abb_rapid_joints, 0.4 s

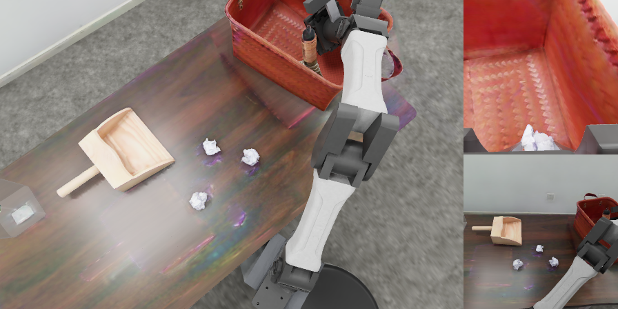R joints -72 142 126 -35 -28 -47, 560 238 60, 38 62 -69, 92 -34 21, 37. Camera 13 162 757, 21 13 -97, 55 -84 0
MoveAbsJ [-71.8,141.7,126.1,-35.5,-27.9,-46.5], vmax, fine, tool0;
g_MoveTo 37.1;

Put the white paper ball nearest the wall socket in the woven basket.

MoveAbsJ [-71.1,143.4,124.5,-31.6,-27.0,-45.7], vmax, fine, tool0;
g_MoveTo 31.0;
